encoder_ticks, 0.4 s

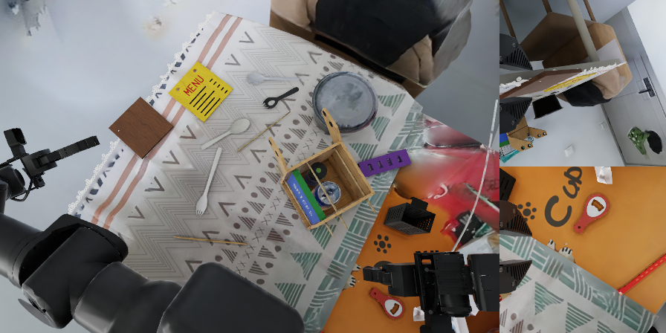R joints -117 -74 119 -122 22 -72 61, 264 -250 155, -2 10 -99, -52 85 10, 31. L joints 26 68 -38 -47 124 5 -97, 208 540 15, 80 -60 -3, -20 -31 93, 34. Camera 164 18 1035, 19 11 -98, 49 -87 0
721,1206,3398,663,2296,1233,2746,31,2340,2820,1615,1509,3461,2109,950,34

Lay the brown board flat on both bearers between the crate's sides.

919,1189,3178,509,2941,1044,2195,36,2509,2832,1728,1329,3632,2211,1049,40
